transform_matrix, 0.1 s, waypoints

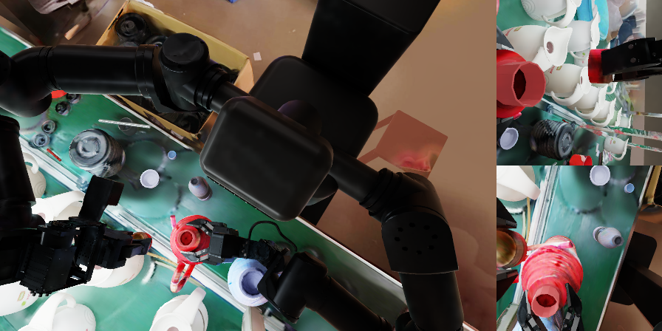R 322 -170 429, -21 12 -97, -28 94 18, 43. L 263 -94 337, 39 -84 -36, -91 -42 0, 60. Camera 192 37 1076, -22 -15 -96, -56 83 0
right matrix: -0.937 -0.277 -0.213 0.322 -0.307 0.944 0.123 -0.170 0.167 0.181 -0.969 0.429; gripper: 0.043
left matrix: 0.153 -0.907 0.392 0.263 -0.330 -0.421 -0.845 -0.094 0.931 0.000 -0.364 0.337; gripper: 0.060

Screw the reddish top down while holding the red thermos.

right matrix: -0.915 -0.357 -0.186 0.302 -0.360 0.933 -0.019 -0.093 0.181 0.050 -0.982 0.441; gripper: 0.000
left matrix: 0.162 -0.903 0.398 0.262 -0.332 -0.430 -0.840 -0.094 0.929 0.004 -0.369 0.337; gripper: 0.019
